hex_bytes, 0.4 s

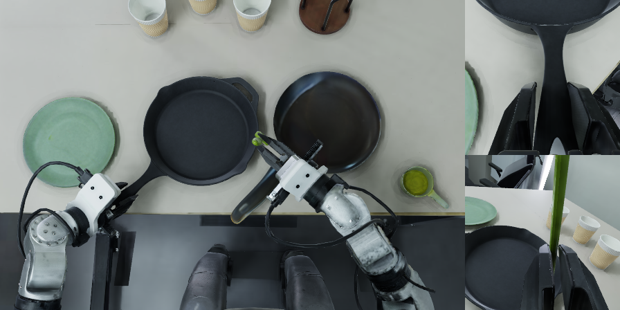R 24 692 165, -73 9 68, 64 -28 72, 6. L -210 800 100, 52 70 50, 69 0 -73, 25. Camera 865, -3 98 20, 100 3 0

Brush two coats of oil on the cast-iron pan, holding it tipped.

77091260478F7CF821FFF800800800800800800FFF
